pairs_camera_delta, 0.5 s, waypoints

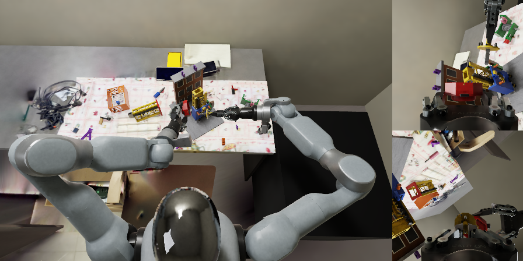R 68 -73 1064, -98 1 21, -19 44 -88, 10. L -50 -92 1046, 24 -58 78, 24 81 53, 65. Camera 1221, 0 -43 -90

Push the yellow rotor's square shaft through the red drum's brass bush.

R: position x=-51 y=-32 z=-27 rotation rx=+6.4 ry=-5.9 rz=-10.4 grip=-10 | L: position x=+0 y=+0 z=+0 grip=-42
